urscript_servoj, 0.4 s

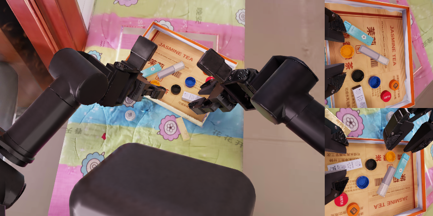R joints -50 -37 64 -96 -39 55 19, 487 -54 65, 25 48 -84, 89 -46 0, 31. L joints -34 27 -38 -96 55 68 18, 518 83 63, 47 -29 -83, -51 -86 1, 40. Camera 51 3 1002, 39 4 -92, 10 -99 0
servoj([-0.8740, -0.6409, 1.1152, -1.6837, -0.6846, 0.9592, 0.3335]) # right
rq_move(159) # right
servoj([-0.5983, 0.4726, -0.6673, -1.6766, 0.9626, 1.1838, 0.3187]) # left
rq_move(132) # left

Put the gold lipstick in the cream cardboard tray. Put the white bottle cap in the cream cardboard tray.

servoj([-0.4397, -0.4826, 0.6529, -1.9834, -1.0720, 1.2988, -0.5004]) # right
rq_move(155) # right
servoj([-0.6810, 0.8188, -0.9168, -1.8720, 0.7903, 1.0129, -0.1899]) # left
rq_move(108) # left
